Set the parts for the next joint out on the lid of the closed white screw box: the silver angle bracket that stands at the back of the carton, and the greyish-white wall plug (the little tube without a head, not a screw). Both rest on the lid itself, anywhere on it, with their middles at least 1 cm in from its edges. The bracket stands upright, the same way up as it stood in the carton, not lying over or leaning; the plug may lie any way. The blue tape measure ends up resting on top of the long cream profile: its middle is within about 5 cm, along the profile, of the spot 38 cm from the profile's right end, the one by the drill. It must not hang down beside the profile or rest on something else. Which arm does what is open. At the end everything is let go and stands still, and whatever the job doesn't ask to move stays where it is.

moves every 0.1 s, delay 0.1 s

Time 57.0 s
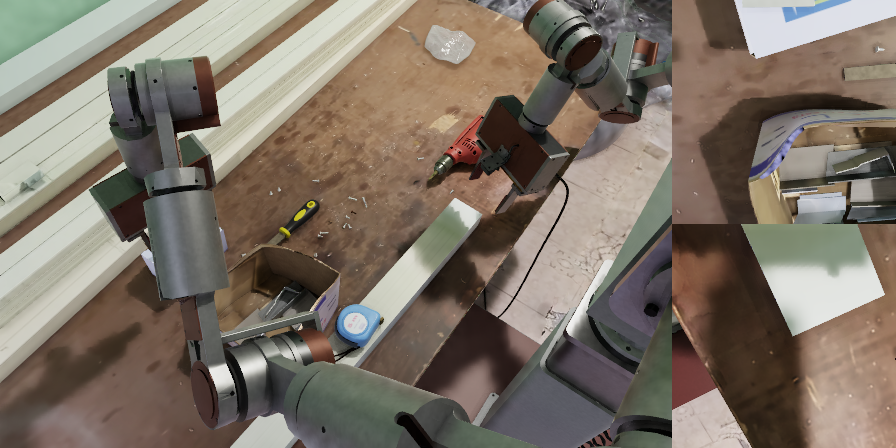C555 R572699404477597490458500591078e639681445 L439675367490599511576500565079e474642296

done
